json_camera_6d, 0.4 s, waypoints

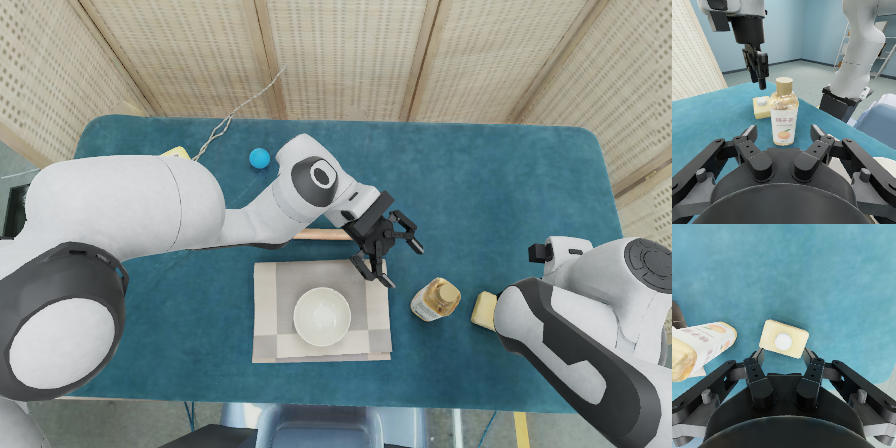R 363 164 731, 0 36 93, 99 11 -4, 62. L 139 87 751, 68 71 18, -66 70 -28, 85. Camera 862, 0 -36 -93
{"right": {"position": [0.363, 0.164, 0.731], "rotation": [0.115, -0.926, 0.358, 0.993, 0.107, -0.043], "gripper": 0.062}, "left": {"position": [0.139, 0.087, 0.751], "rotation": [0.323, -0.070, -0.944, -0.657, 0.702, -0.277], "gripper": 0.085}}

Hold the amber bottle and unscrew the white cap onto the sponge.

{"done": true}
